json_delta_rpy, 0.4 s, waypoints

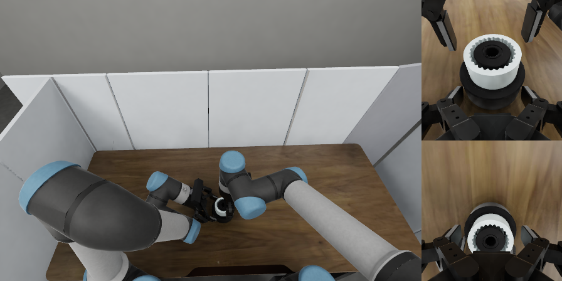R 300 -19 80, -1 0 -100, -100 3 1, 85. L 307 29 24, -14 -76 -64, -98 18 0, 82. Camera -84 60 912, 66 -3 -75, -6 -100 -1

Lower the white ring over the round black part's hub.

{"right": {"position": {"x": -6.9, "y": -47.7, "z": 31.6}, "rotation": {"roll": 0.0, "pitch": -0.6, "yaw": -1.0}}, "left": {"position": {"x": -0.1, "y": -0.1, "z": 0.3}, "grip": 0.49}}
